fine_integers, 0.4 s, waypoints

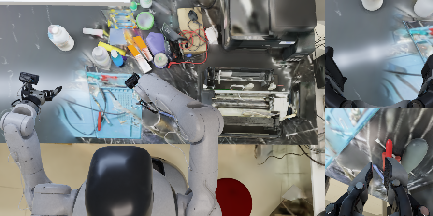R 418 -49 73, -1 0 -100, 74 -67 -1, 18. L 447 404 173, 77 -13 -62, -16 -99 1, 121. Camera 193 -103 1484, 13 0 -99, 4 -100 0
41793,-4914,7270,-28708,-12662,181,1789,44699,40359,17303,27528,-2170,13236,12060

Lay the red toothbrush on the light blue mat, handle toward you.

42777,-6843,5962,-28343,-13512,293,1764,44699,40344,17297,27527,-2172,13237,12060
